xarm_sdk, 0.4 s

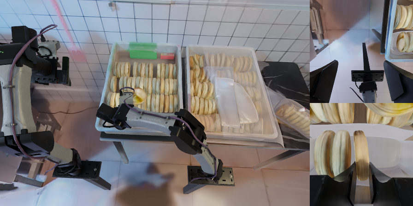R 229 86 85, 63 -1 -77, 3 -100 5, 20. L 273 353 316, 47 -1 -88, -1 -100 0, 87. Camera -159 -44 922, 51 1 -86, 4 -100 2
right.set_servo_cartesian([228.8, 86.4, 85.4, 176.6, -39.1, 4.0])
right.set_gripper_position(199)
left.set_servo_cartesian([272.6, 352.5, 315.5, 179.7, -28.1, -0.1])
left.set_gripper_position(850)

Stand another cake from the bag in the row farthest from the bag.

right.set_servo_cartesian([228.7, 86.3, 104.8, 178.0, -39.2, 3.6])
right.set_gripper_position(143)
left.set_servo_cartesian([272.4, 352.5, 315.6, 179.7, -28.1, -0.1])
